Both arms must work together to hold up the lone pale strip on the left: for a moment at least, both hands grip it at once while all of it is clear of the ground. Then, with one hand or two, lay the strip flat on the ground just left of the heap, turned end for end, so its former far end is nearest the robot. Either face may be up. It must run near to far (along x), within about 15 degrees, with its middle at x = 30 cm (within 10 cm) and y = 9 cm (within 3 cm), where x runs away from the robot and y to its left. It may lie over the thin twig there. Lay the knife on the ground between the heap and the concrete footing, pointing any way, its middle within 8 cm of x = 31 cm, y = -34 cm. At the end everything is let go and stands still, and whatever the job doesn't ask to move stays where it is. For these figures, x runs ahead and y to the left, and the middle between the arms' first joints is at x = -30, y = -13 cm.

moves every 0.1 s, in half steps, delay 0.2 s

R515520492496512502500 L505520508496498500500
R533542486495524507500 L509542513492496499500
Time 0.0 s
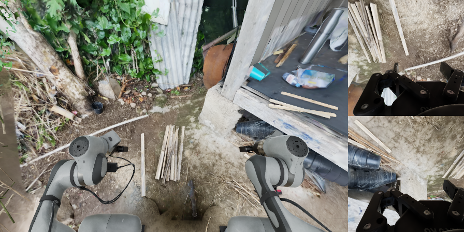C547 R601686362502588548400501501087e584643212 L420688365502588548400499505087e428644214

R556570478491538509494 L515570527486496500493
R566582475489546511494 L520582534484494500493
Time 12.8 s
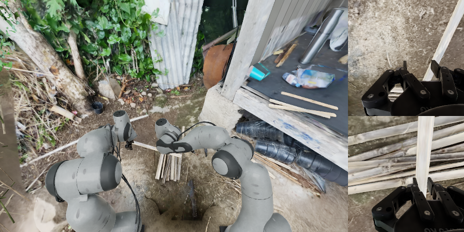C547 R480764403502600499464500407025e561648331 L418745404499600500502500600054e428621301

R460504482498552498490 L429494492
R460506482498552498490 L449496495
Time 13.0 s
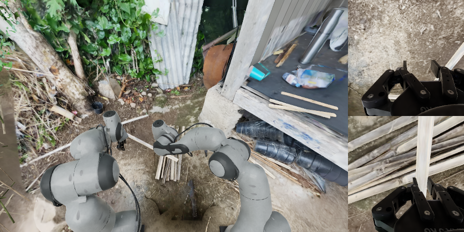C547 R474764400501600498442499419025e557649330 L403743401499600500502500600054e426621299

R456506481500552498490 L480500500
R460506480500552498490 L496500500
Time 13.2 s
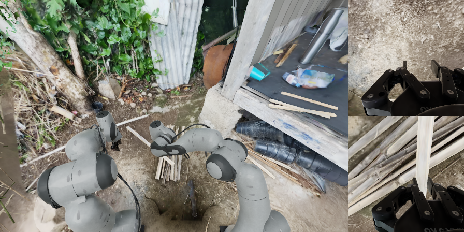C547 R471765399502600498430499428025e554650330 L399743401499600500502500600054e425621299

R460508480500554498490 L504500502
R460510480498554500490
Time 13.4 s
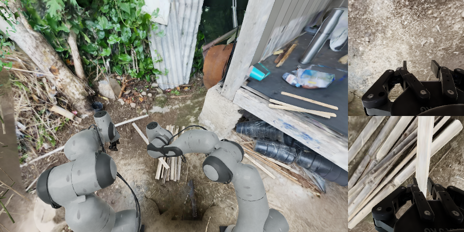C547 R466765396502600497417500444025e551652329 L397743401499600500502500600054e424621299

R462520482500552500490
R464528484500552498490
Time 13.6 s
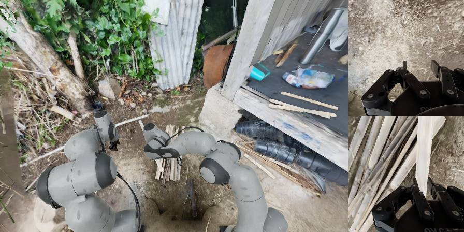C547 R461767393501600496406500467025e547653328 L397743401499600500502500600054e425621299

R471540489500542498490
R477548492500534500490
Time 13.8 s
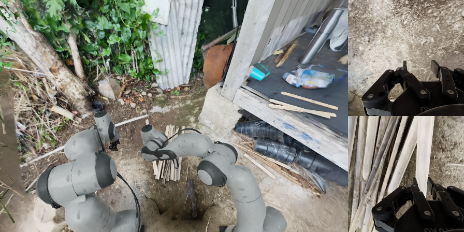C547 R459768392501600496402500481025e545655327 L397743401500600500502500600054e425621299

R492546501500522502490
R498542500500512500490
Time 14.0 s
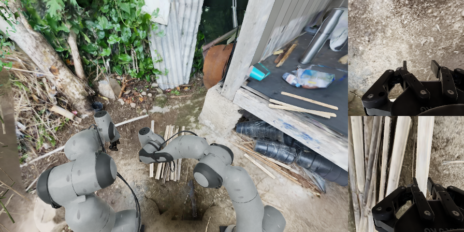C547 R455774390501600496400501499025e541658327 L397743401500600500502500600054e425621299

R498526500500508500490
R496514500
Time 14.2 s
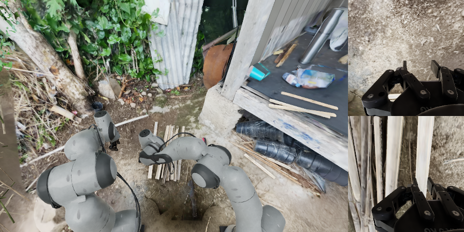C547 R455778390501600496400501502025e540660328 L397743401500600500502500600054e425621299

R498504500
hold
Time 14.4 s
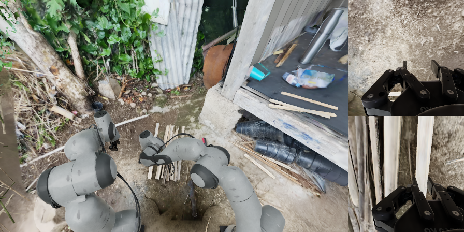C547 R455781390501600496400501505025e539662328 L397743401500600500502500600054e425621300

hold
hold
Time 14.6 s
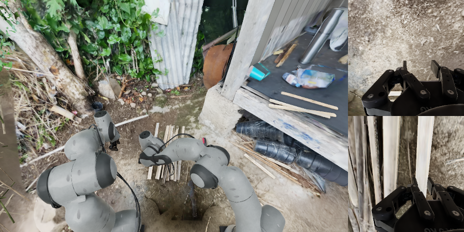C547 R455781390501600496400501505025e539662328 L397743401500600500502500600054e425621300

R500502500498500500525
R500500500498500500525
R500500500500500500525
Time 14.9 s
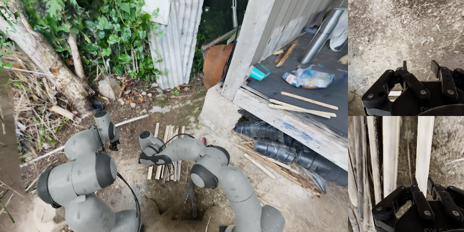C547 R455781390501600496400501505025e539662328 L397743401500600500502500600054e425621300

R500496500500500500524
R500470500500500500516
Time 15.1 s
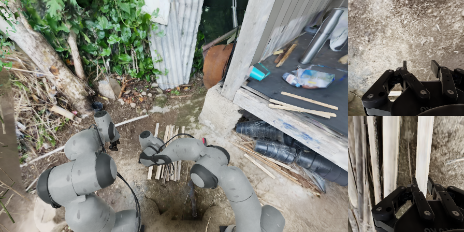C547 R455781390501600496400501505030e539662328 L397743401500600500502500600054e425621300

R502444500500500500506
R515404486
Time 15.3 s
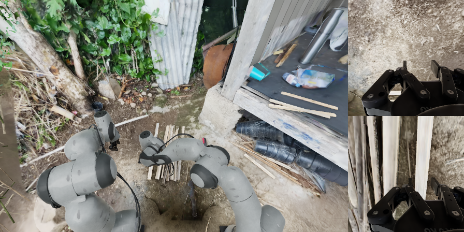C547 R454780391500600496400501505050e539661327 L397743401500600500502500600054e425621300

R527384471
R534400464
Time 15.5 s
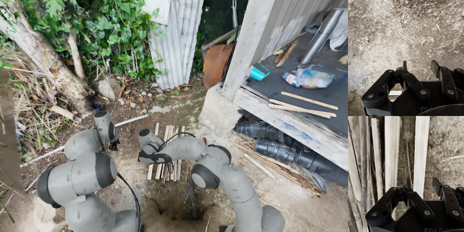C547 R455773391501600496400501505050e541658326 L397743401500600500502500600054e425621300

R536428464
R520476480
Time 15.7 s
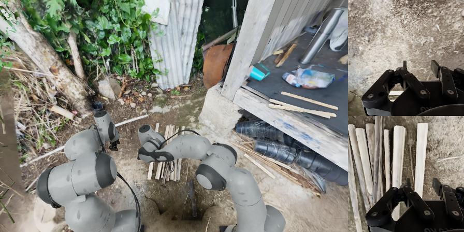C547 R457761388501600496400501505050e544650322 L397743401500600500502500600054e425621300

R506496495
R498504502
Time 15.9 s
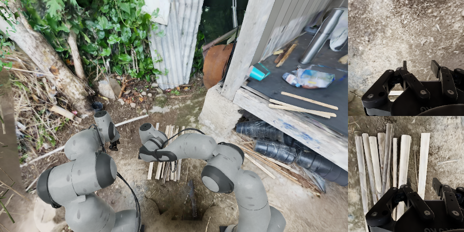C547 R461754384501600496400501505050e548644319 L397743401500600500502500600054e425621300

hold
hold
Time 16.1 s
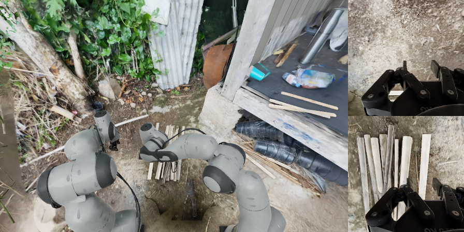C547 R461755384501600496400501505050e548643319 L397743401500600500502500600054e425621300

hold
hold
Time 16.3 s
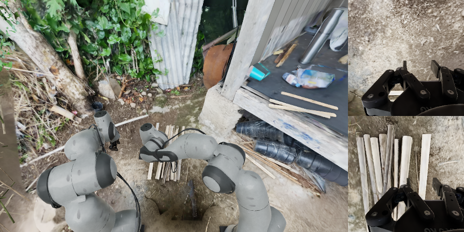C547 R461755384501600496400501505050e548643319 L397743401500600500502500600054e425621300

hold
hold
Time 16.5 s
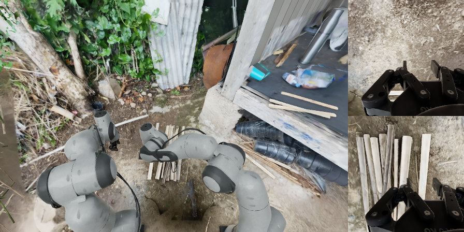C547 R461755384501600496400501505050e548643319 L397743401500600500502500600054e425621300

hold
hold
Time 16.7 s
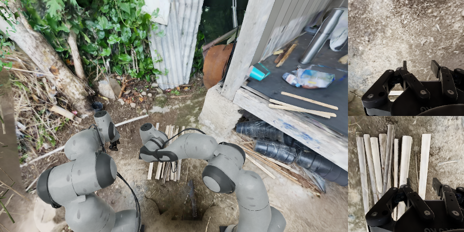C547 R461755384501600496400501505050e548643319 L397743401500600500502500600054e425621300

hold
hold
